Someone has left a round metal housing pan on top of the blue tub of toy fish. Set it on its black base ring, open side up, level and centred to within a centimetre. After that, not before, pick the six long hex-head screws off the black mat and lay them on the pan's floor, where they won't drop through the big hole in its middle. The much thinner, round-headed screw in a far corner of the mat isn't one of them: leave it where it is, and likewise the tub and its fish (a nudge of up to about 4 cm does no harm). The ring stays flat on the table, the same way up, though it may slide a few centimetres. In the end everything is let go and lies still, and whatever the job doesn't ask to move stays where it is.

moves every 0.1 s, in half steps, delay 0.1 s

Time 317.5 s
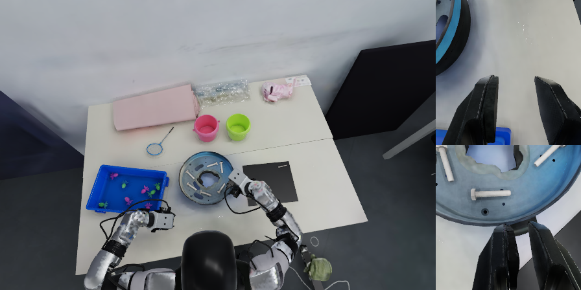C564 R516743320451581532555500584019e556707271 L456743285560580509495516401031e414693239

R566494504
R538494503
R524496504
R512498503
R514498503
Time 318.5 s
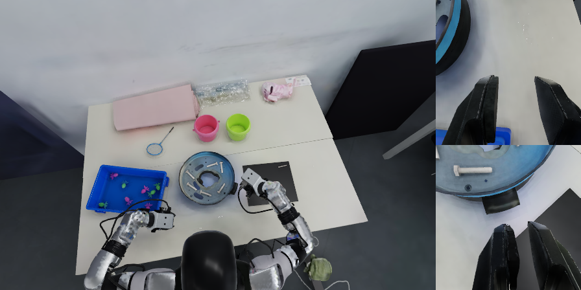C564 R525742320450580533555501584019e562704267 L456743285560580509495516401031e414693239

hold
hold
hold
hold
hold
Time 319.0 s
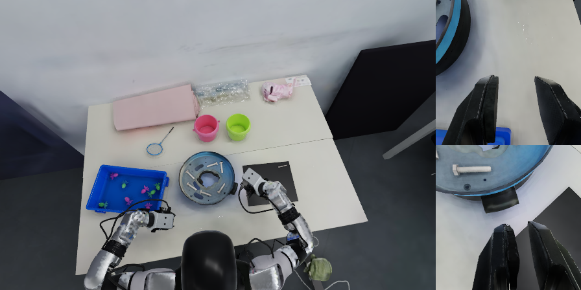C564 R526742320450580533555501583019e563704266 L456743285560580509495516401031e414693239

hold
hold
hold
hold
hold
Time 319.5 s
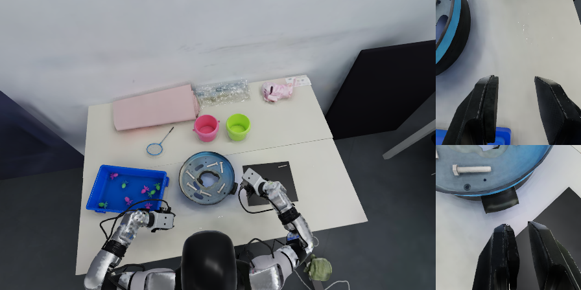C564 R526742320450580533555501583019e563704266 L456743285560580509495516401031e414693239

hold
hold
hold
hold
hold
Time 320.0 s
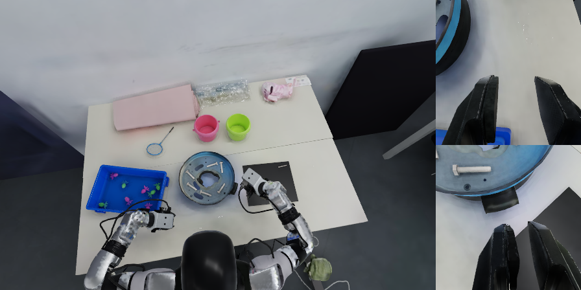C564 R526742320450580533555501583019e563704266 L456743285560580509495516401031e414693239

done
